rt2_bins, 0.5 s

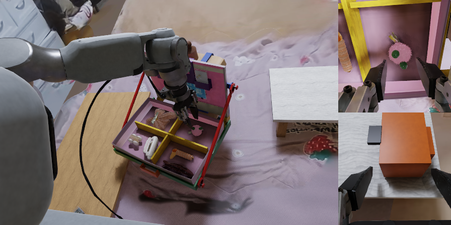R 613 -669 151, 71 0 -71, 0 -100 0, 77. L 525 -23 183, -6 -15 -99, 94 -34 0, 37. Camera 1 -193 860, 61 29 -74, 19 -96 -22

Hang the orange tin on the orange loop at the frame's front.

0 133 128 124 128 128 129 216 128 128 128 128 128 128 160
